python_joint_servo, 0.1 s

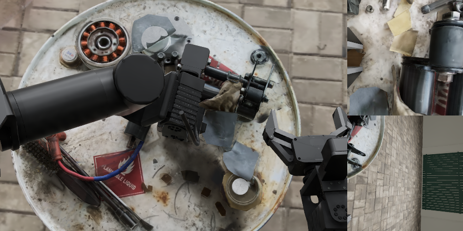R joints 19 -9 -4 -135 -12 39 4, 467 -226 159, 95 15 -27, 15 -99 -2, 107. L joints -73 11 -101 -67 154 37 66, 430 -17 13, -1 0 -100, -14 -99 0, 26. Camera 211 -27 933, 27 3 -96, 11 -99 0
right.servo_j([0.338, -0.162, -0.062, -2.352, -0.202, 0.687, 0.078])
right.gripper.move(0.107)
left.servo_j([-1.280, 0.185, -1.755, -1.161, 2.679, 0.643, 1.159])
left.gripper.move(0.026)

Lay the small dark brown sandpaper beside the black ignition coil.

left.servo_j([-1.295, 0.194, -1.747, -1.177, 2.696, 0.645, 1.178])
left.gripper.move(0.013)
